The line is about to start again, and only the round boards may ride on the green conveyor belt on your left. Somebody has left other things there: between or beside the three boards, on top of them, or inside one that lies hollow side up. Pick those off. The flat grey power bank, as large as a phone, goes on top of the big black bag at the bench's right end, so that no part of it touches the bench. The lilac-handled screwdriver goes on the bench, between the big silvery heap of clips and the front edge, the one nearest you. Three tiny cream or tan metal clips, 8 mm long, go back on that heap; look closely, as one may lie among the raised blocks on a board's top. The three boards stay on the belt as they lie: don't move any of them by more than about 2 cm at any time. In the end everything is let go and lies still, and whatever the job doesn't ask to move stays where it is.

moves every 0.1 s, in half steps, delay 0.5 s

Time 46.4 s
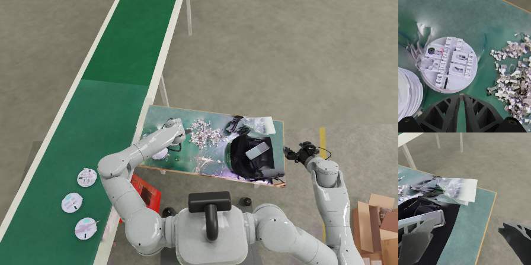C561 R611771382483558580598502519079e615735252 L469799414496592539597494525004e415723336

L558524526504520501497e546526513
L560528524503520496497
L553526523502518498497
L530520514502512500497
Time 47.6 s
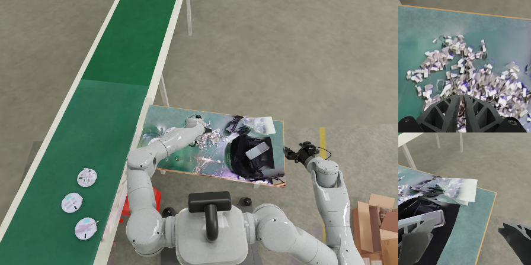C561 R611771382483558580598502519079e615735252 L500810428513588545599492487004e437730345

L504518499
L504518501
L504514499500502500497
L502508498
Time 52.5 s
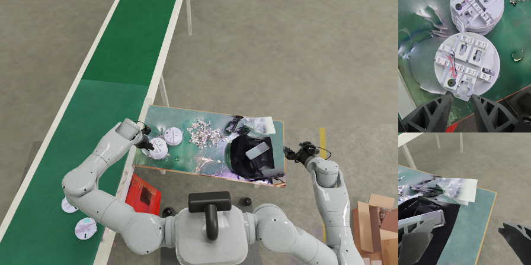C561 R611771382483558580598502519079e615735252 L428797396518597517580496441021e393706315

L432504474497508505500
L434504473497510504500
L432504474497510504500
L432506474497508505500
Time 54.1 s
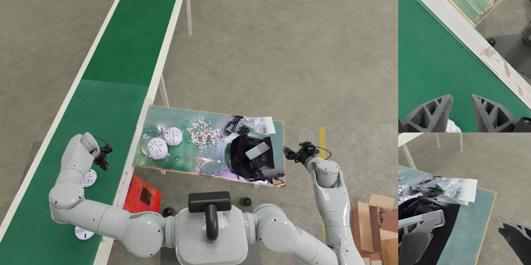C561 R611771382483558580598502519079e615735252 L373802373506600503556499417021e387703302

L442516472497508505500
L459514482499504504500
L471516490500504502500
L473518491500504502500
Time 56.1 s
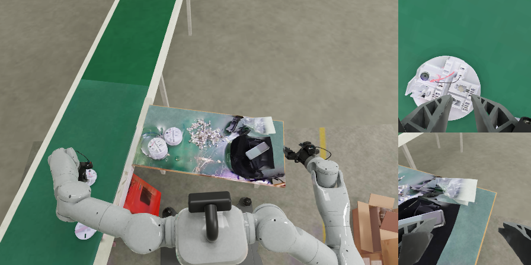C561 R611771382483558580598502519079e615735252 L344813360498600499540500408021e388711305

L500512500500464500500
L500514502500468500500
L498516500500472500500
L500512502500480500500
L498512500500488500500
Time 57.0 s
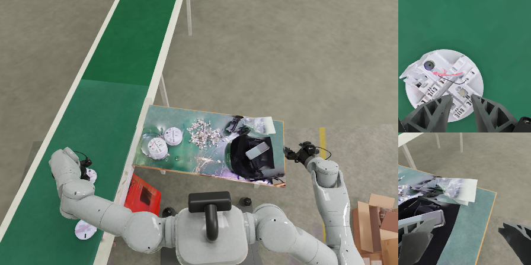C561 R611771382483558580598502519079e615735252 L343817360499600499572500431021e389714308

L502502502
L502504502
L501504504
L502504502
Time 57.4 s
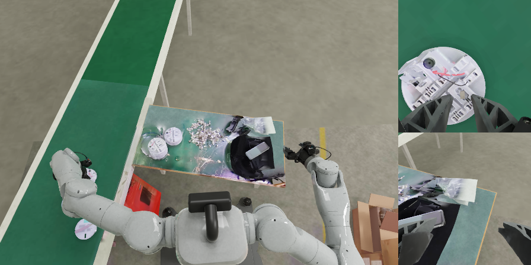C561 R611771382483558580598502519079e615735252 L343819360499600498576500435021e390716309

L500500500
hold
L500498500
hold
hold
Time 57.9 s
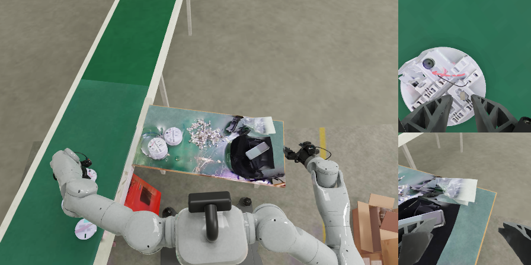C561 R611771382483558580598502519079e615735252 L343820360499600498576500435021e390716309

hold
hold
L500502498500500500491
L500502498500500500491
L500502500500500500482
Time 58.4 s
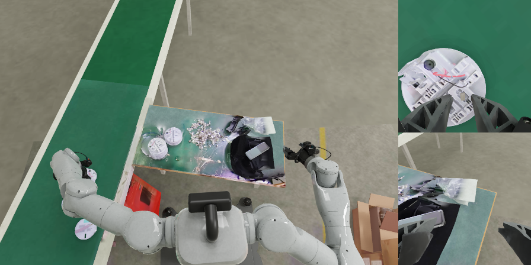C561 R611771382483558580598502519079e615735252 L343820360499600498576500435021e390716309

L500502500500500500486
hold
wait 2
L500488500
L500476500
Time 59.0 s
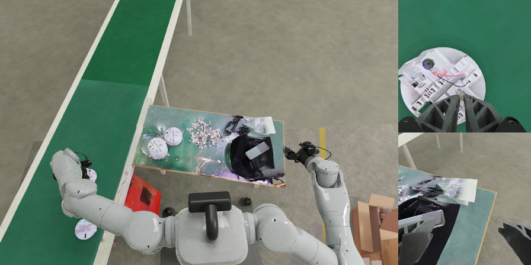C561 R611771382483558580598502519079e615735252 L343820360499600498576500435003e390716309

L502458500
L504448501
L515446509
L524450513
L518470510
L507490505
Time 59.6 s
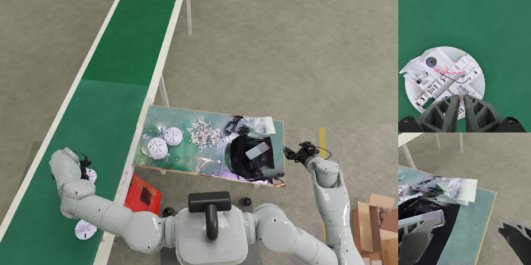C561 R611771382483558580598502519079e615735252 L343817360498600498576500435004e389714308

hold
hold
hold
hold
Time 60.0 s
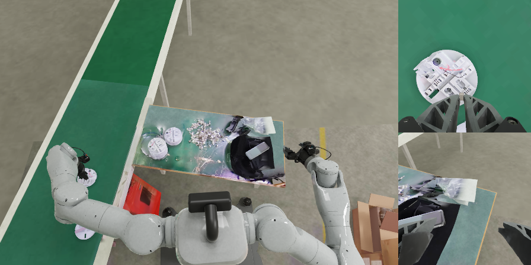C561 R611771382483558580598502519079e615735252 L346806362499600499576500435004e387708303

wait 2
L515496505500498498497
L533494511500496498497
L551492520503496496497
L560490528505496495497
L567488532507496495497
L571486533507494495497
L571486531505494495497
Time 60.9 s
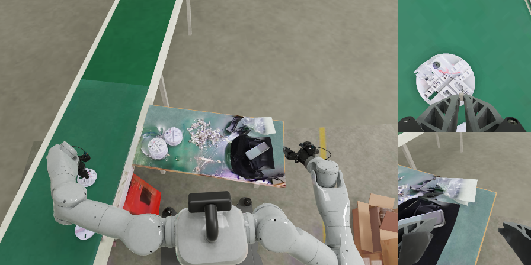C561 R611771382483558580598502519079e615735252 L348806362499600498577499436004e386708302

L569486532505496495497
L569488530505496495497
L569488530507496495497
L569488530507496495497e499508496
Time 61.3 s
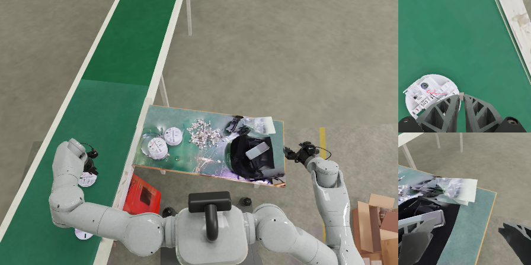C561 R611771382483558580598502519079e615735252 L361804367502600501580499440004e386706299

L569488530505494495497
L572490529505494495497
L570490528505496495497
L572490529505496495497
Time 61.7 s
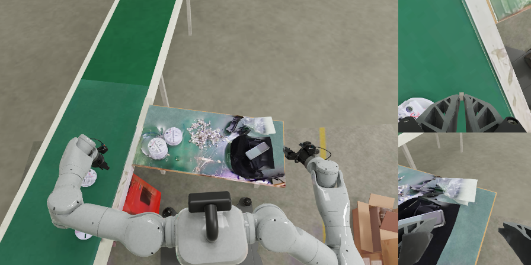C561 R611771382483558580598502519079e615735252 L373802372505600504582498443004e385706299

L570492528505496497497
L570492526505496497497
L570492526505496497497
L570492528505496497497
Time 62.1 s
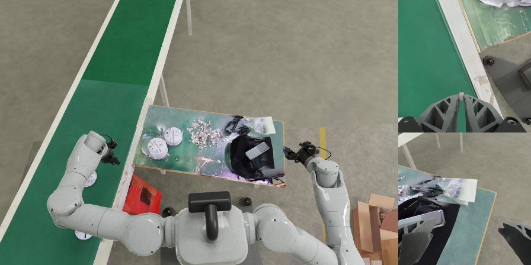C561 R611771382483558580598502519079e615735252 L386800377508599508585497448004e385706299

L570492528505496495497
L570494526505496495497
L568494526505496497497
L570494526507496497497
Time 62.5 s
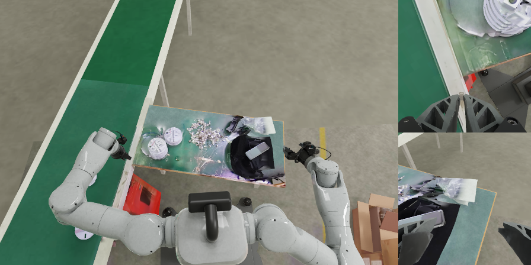C561 R611771382483558580598502519079e615735252 L400799383510599512588497452004e386707301

L570494526507496497497
L571496524505496497497e516490534
L572498527505496497497e519486536
L566498527506496499497
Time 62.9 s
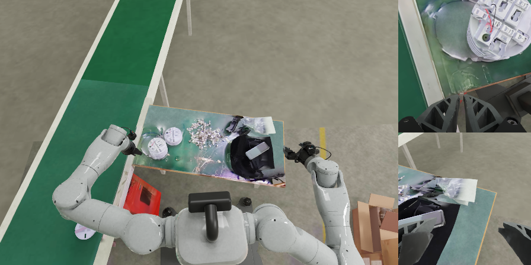C561 R611771382483558580598502519079e615735252 L414797388512598516590496456004e388708306

L566498525507496497497
L570500526505496497497
L570502526505494497497e529488540
L568504528507494497497e531488541
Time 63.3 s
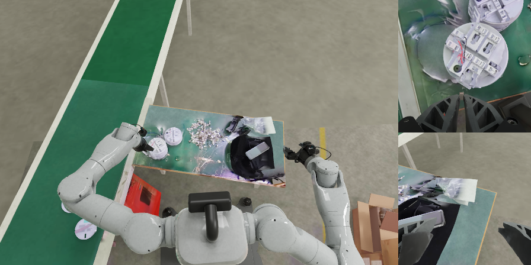C561 R611771382483558580598502519079e615735252 L428796394514597520592495460004e391708311

L562506527506494499497
L564508525504494499497
L566510525505496497497
L568508528507496497497
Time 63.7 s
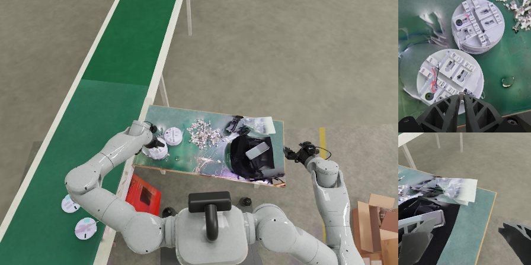C561 R611771382483558580598502519079e615735252 L444796400516596525593493465004e396707320

L566510525507494497497
L568512526505494497497
L566514525505494497497
L566514525507494497497
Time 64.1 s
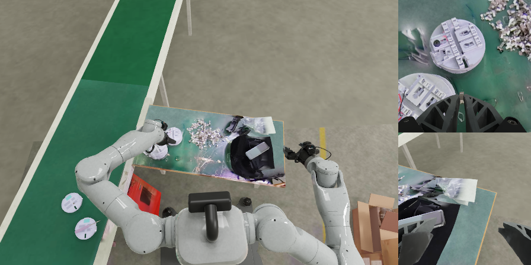C561 R611771382483558580598502519079e615735252 L455798405516595528595494468004e402706327

L567516524504494499497
L566518525504494499497
L566516527507494497497e546534525
L565518523505492497497e547538522
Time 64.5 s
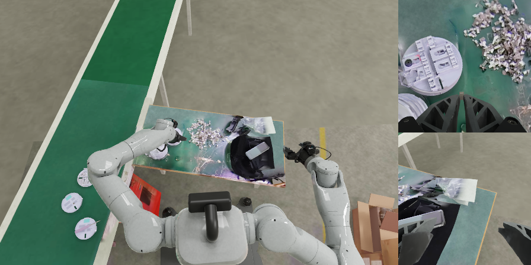C561 R611771382483558580598502519079e615735252 L468800410516593533596493472004e410709334

L567520524505492497497
L565522523505494497497
L555522521505494497497
L536518513
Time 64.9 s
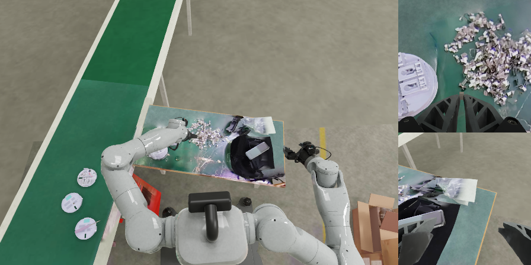C561 R611771382483558580598502519079e615735252 L482803416516591538597493476004e419712340

L527520509
L522522511502496500497
L523520509
L517518505
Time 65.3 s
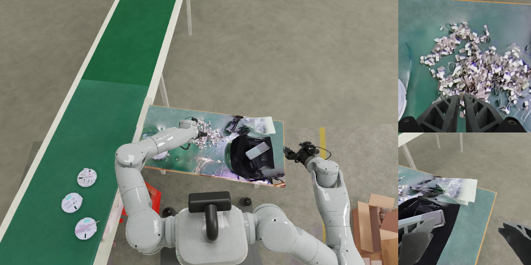C561 R611771382483558580598502519079e615735252 L495807421516590542598492481004e429718344

L509510506e509518498
L506510501502500498497e503518496
L506512499
L504516501
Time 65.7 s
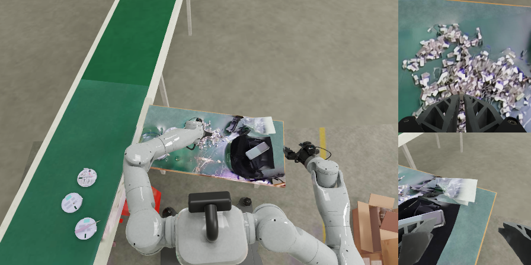C561 R611771382483558580598502519079e615735252 L500811423515589543598492483004e436722346

L504516501
L506516501
L504510501
L502504500
